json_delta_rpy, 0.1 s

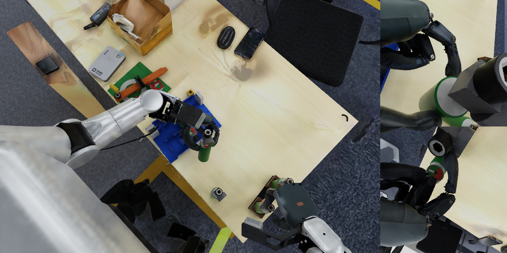R 330 -208 139, -10 6 -99, 52 85 0, 19, tips 23 112 126, 3 136 137, -23 94 76, -48 99 82, -69 120 74. L 337 38 179, -54 -81 -21, -84 53 12, 33, tips 20 -63 79, 9 -139 139, -18 -102 65, -33 -120 76, -54 -128 64. Camera 180 -41 901, 23 20 -95, 66 -75 0

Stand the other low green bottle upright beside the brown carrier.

{"right": {"grip": 0.00}, "left": {"position": {"x": -0.4, "y": -0.4, "z": -0.5}, "grip": 0.00}}
